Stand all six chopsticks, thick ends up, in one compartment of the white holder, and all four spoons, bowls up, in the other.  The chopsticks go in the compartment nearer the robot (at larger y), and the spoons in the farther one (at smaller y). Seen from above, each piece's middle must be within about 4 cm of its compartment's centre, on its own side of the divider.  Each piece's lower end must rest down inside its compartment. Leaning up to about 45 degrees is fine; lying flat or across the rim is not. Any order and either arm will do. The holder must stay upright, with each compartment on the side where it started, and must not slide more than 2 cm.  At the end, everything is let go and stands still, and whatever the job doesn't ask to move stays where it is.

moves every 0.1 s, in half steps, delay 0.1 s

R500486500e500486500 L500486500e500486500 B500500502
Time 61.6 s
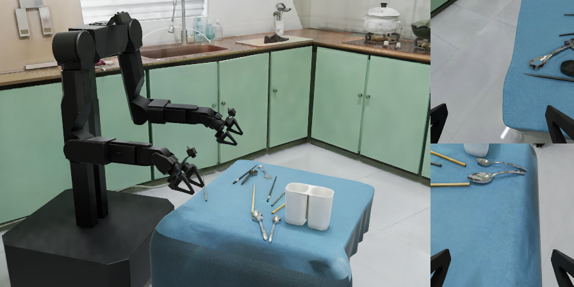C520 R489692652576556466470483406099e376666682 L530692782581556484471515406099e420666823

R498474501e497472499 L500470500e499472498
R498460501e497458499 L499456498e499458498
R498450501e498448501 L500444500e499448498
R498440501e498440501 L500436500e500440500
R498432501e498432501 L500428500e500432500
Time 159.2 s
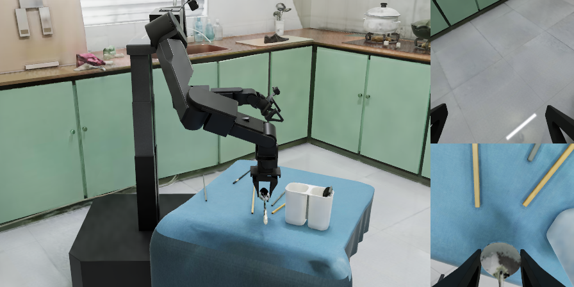C520 R546696648499600502600501495037e490605631 L582678826582556510502515401099e465654830

R560428473522534492500
R560434475522534490500
R556448473520534490500
R554456475520534490500
R554462477522536490500e512482498
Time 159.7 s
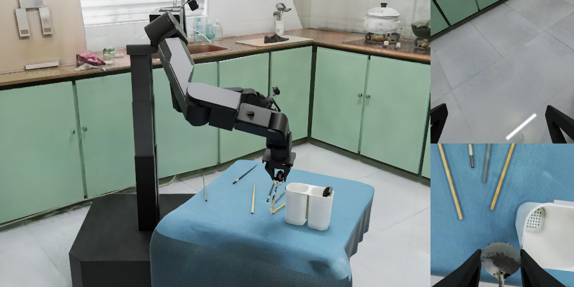C520 R559679645509596526594501466037e491601629 L582678826582556510502515401099e465654830

R554466483522534488500e512484498
R548468475516532488500
R544468477518534488500
R546460477520534486500
R546454479518532484500
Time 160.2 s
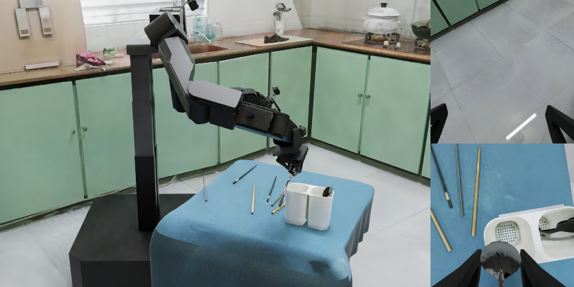C520 R571670644527588539583500444037e491599629 L582678826582556510502515401099e465654830

R542452477516532484500
R538450481516530484500
R538448485516530482500
R542444495516528478500
R542454499512526478500
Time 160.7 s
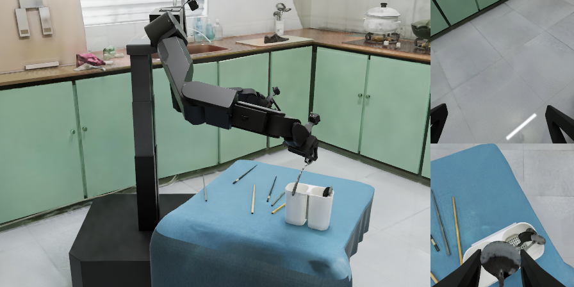C520 R584655639555573542560501420037e487600627 L582678826582556510502515401099e465654830

R542464499512526478500
R544470503514526478500
R544478507512526476500
R542492517512522478500
R538502517510520480500
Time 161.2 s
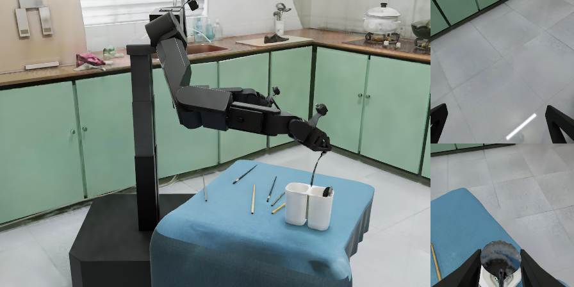C520 R595646635578555530536500407037e483605628 L582678826582556510502515401099e465654830

R528528510506516484500
R516548508504512490500
R502576504504508498500
R492590500
R488584492500502508500
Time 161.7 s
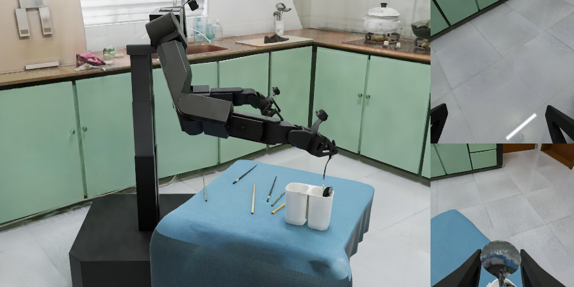C520 R601649637588542524527500404037e484612632 L582678826582556510502515401099e465654830

R488580494500502508500
R492574498500502506500
R494570504500502506500
R498550504500500506500
R500536502
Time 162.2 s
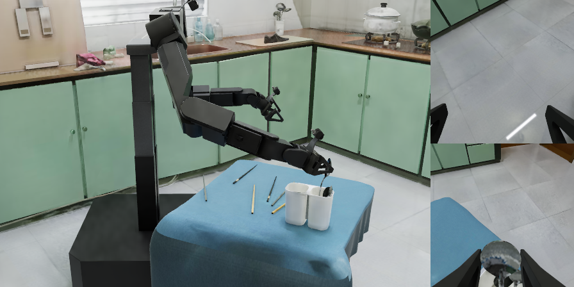C520 R598666635587543523526500403037e486615635 L582678826582556510502515401099e465654830

R504530498
R504530502
R504530508
R506522508
R508518506
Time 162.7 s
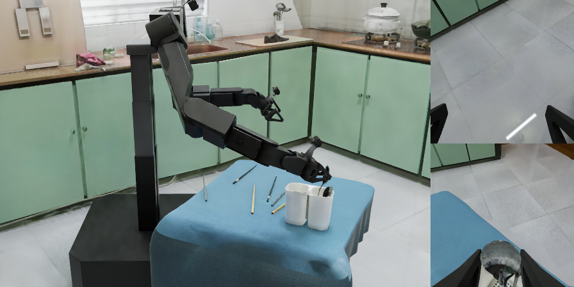C520 R597671635587544523525500403037e488616637 L582678826582556510502515401099e465654830

R508518504
R506522506
R506520506
R506516508
R508508506500500502514
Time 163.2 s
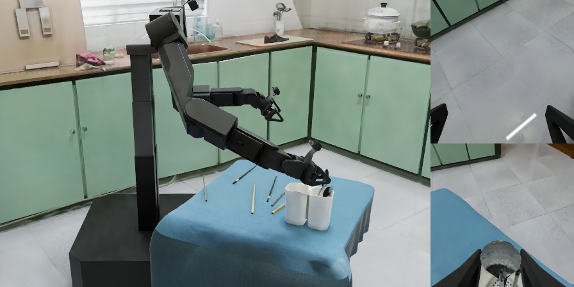C520 R596674635587544523525500403037e489617637 L582678826582556510502515401099e465654830

R508506506500500502511
R508506506500500502506
R508506506
R504506508
R502504504
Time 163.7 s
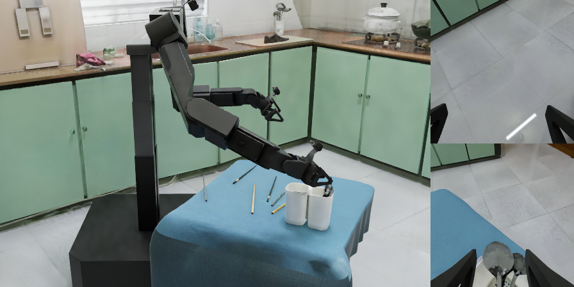C520 R597674635587544523525501403047e490617638 L582678826582556510502515401099e465654830

hold
hold
hold
hold
R494496500
R488490498
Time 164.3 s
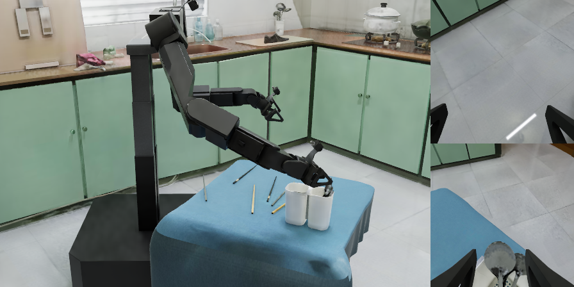C520 R597675635586545523525501403047e489617638 L582678826582556510502515401099e465654830

R472476494
R458466489500502498500
R448462483496508502500
R448460493496510504500
R456468515498512506500
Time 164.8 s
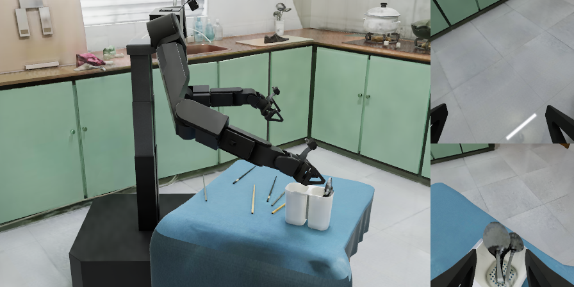C520 R590673633585549517519501402047e480617635 L582678827582556510502515401099e465654830

R462480521498518510500
R467488527500522514500
R469494533502524516500
R471500541504526514488
R471504541506526516488
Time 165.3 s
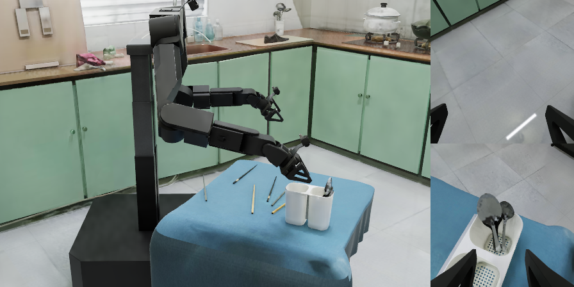C520 R580673633577563495494499400045e469620635 L582678827582556510502515401099e465654830

R469504535506526518493
R471500529506526516500
R471500529508526514500
R469504527508528516500
R469506527510528516500
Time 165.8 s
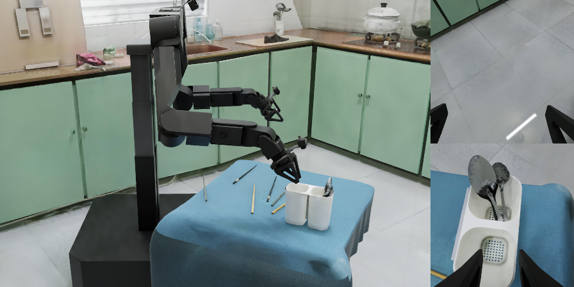C520 R572677638559578478466499406035e469628641 L582678827582556510502515401099e465654830

R475502530510528516500
R479500530512528514500
R487496534514526512500
R480500526514526514500
R480502526514526512500
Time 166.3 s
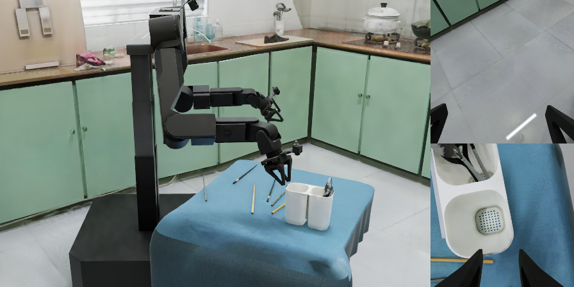C520 R563681642535590473440499420035e472633646 L582678827582556510502515401099e465654830

R478504522514528512500e516514522
R478510526516528512500
R478518522518530510500
R476522512518532512500
R472528509518534512500e516498502
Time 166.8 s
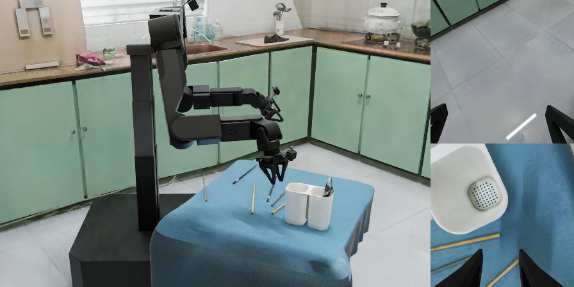C520 R556684648517596479421501439035e476636651 L582678827582556510502515401099e465654830

R472530511518534512500e514496500
R470530511518528512500
R470530505520532510500
R470534515524534508500
R470532513524534506500
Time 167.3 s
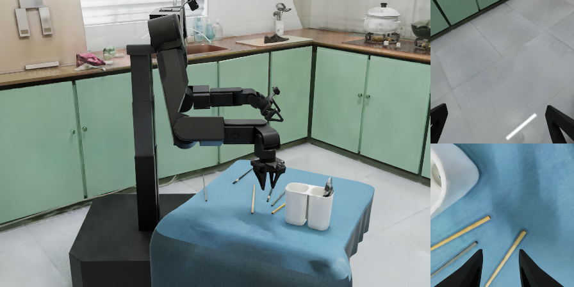C520 R548692652503600493407500464035e478637653 L582678827582556510502515401099e465654830

R470530513524534506500e490508508
R466530509524534506500e484508506
R474518495512520504500
R476516498512520500500
R470522509516522502500
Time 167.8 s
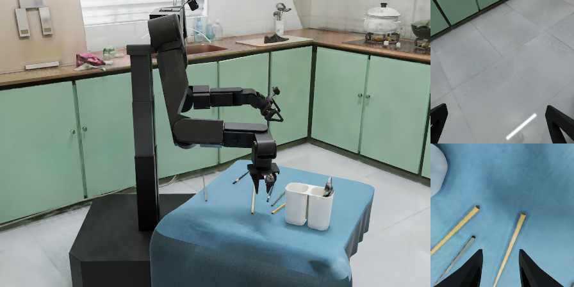C520 R545697655500600510401502487035e478639657 L582678827582556510502515401099e465654830

R466528511516522504500
R472520503510514504500
R476516500508512502500e482502498
R476514500508514502500e482502498
R472514493506514502500
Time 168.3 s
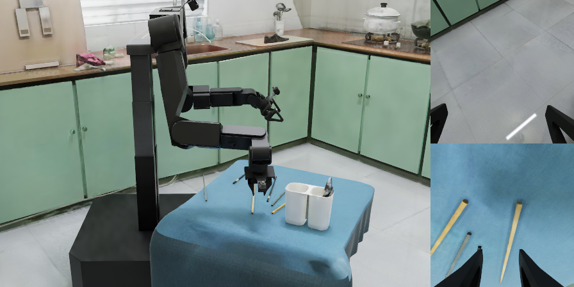C520 R542700659502598520400502499035e476642660 L582678827582556510502515401099e465654830

R476512492506514502500
R476514502508512502500
R476516504508510502500
R478514502506508502500
R482510498504504502500
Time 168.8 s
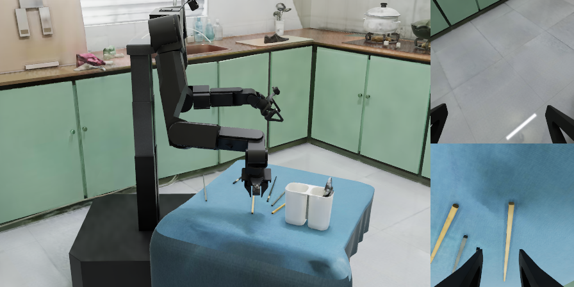C520 R540702659503597524400502508035e473643661 L582678827582556510502515401099e465654830

R484506496
R484506494
R484506494
R484506494
R488504494
R494502496
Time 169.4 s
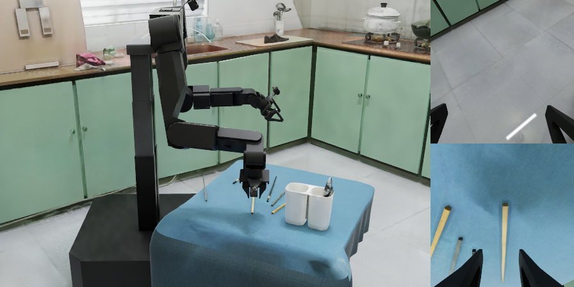C520 R538703659503597526400501509035e472644662 L582678827582556510502515401099e465654830

R498500496
hold
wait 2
R498506498
R500510500
R498522504
